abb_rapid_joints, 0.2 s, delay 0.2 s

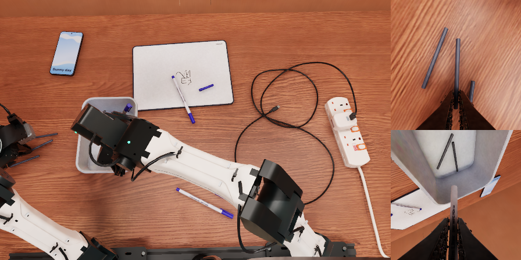R joints 63 123 109 -44 24 -110, 315 197 166, 60 24 -76, 13 91 39, 8. L joints 48 128 91 -64 24 113, 296 481 22, 19 -40 -90, -89 -46 2, 4. Camera 7 24 905, 35 -1 -93, -3 -100 0
T_ROB_R: MoveAbsJ [63.2,123.3,109.3,-43.5,24.1,-109.9], vmax, fine, tool0;
T_ROB_R: g_MoveTo 7.8;
T_ROB_L: MoveAbsJ [48.3,127.7,91.2,-64.0,23.6,113.3], vmax, fine, tool0;
T_ROB_L: g_MoveTo 4.1;

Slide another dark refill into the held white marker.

T_ROB_R: MoveAbsJ [57.1,99.4,85.9,-27.7,14.3,-108.2], vmax, fine, tool0;
T_ROB_R: g_MoveTo 0.6;
T_ROB_L: MoveAbsJ [43.8,112.0,91.0,-76.0,25.7,108.6], vmax, fine, tool0;
T_ROB_L: g_MoveTo 0.0;
